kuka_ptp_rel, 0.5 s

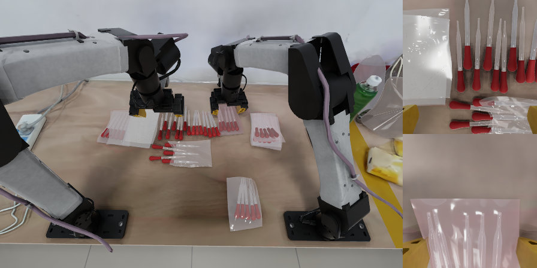R joints 31 133 106 -62 1 26, 388 -81 13, 1 0 -100, 9 -100 0, 71. L joints -33 98 77 -61 -5 -33, 293 136 113, 18 1 -98, 1 -100 0, 93. Camera -79 1 562, 55 2 -83, 1 -100 -2

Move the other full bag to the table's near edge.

R: PTP_REL {A1 -0.21, A2 -0.17, A3 -0.10, A4 -0.38, A5 0.04, A6 0.02}
R: GRIP(65.1)
L: PTP_REL {A1 0.04, A2 0.04, A3 0.23, A4 -0.20, A5 0.01, A6 0.08}
L: GRIP(93.7)
